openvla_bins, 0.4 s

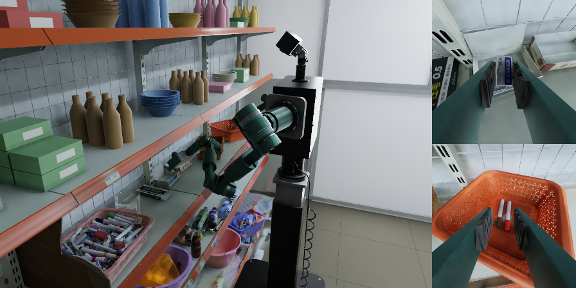R 161 -164 2331, -72 41 56, 48 -29 83, 28. L -233 124 1677, -60 48 63, 57 -29 77, 21. Camera 779, 0 -94 -34

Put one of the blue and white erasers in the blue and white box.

128 128 128 128 128 128 89 116 132 139 120 124 115 0
